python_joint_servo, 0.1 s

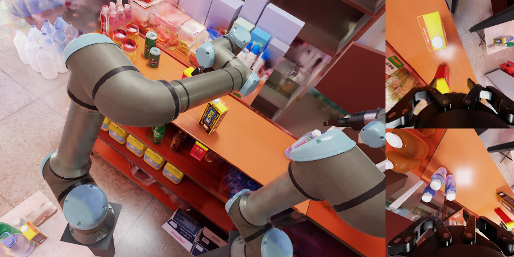R joints 39 -91 101 -114 -63 -62, 535 -554 1101, 48 13 -87, -27 96 0, 63. L joints 49 -70 79 -104 -72 -77, 634 48 1042, 25 20 -95, -62 79 0, 87. Camera -169 152 1730, 59 -12 -79, 15 -95 26
right.servo_j([0.687, -1.585, 1.767, -1.998, -1.104, -1.083])
right.gripper.move(0.063)
left.servo_j([0.863, -1.218, 1.386, -1.814, -1.257, -1.351])
left.gripper.move(0.087)

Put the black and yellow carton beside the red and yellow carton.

left.servo_j([0.776, -1.181, 1.290, -1.687, -1.330, -1.554])
left.gripper.move(0.088)
